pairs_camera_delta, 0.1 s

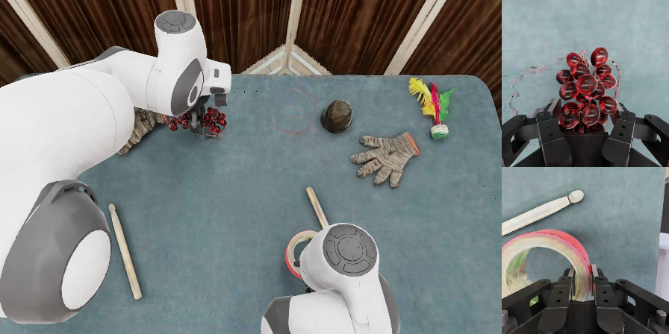R 127 234 749, 0 39 92, -5 92 -39, 16. L -131 -124 900, -1 39 92, 1 92 -39, 57. Camera 852, 1 -38 -92

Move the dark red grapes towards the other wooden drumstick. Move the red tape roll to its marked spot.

R: position x=-1 y=-2 z=+0 rotation rx=+0.2 ry=+0.0 rz=+0.0 grip=-16 | L: position x=+0 y=-1 z=+2 rotation rx=+0.2 ry=+0.0 rz=+0.0 grip=-40
